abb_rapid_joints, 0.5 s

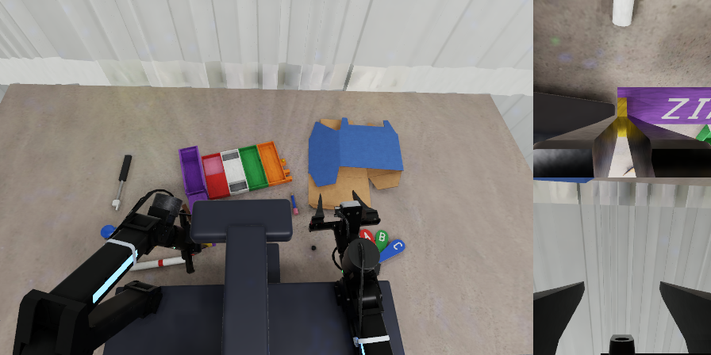R joints 5 2 0 0 1 0, 244 -228 231, 100 8 -3, -8 100 -2, 84. L joints -17 64 27 -39 25 58, 166 129 99, 10 -46 -88, 97 23 -1, 8. Camera -97 -32 945, 49 -2 -87, -2 -100 1
T_ROB_R: MoveAbsJ [5.0,1.7,0.0,-0.1,1.2,-0.3], vmax, fine, tool0;
T_ROB_R: g_MoveTo 83.8;
T_ROB_L: MoveAbsJ [-17.1,64.3,27.1,-38.9,25.0,58.5], vmax, fine, tool0;
T_ROB_L: g_MoveTo 7.7;

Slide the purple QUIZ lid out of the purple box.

T_ROB_L: MoveAbsJ [-17.6,63.6,26.9,-39.0,24.8,57.8], vmax, fine, tool0;
T_ROB_L: g_MoveTo 0.0;
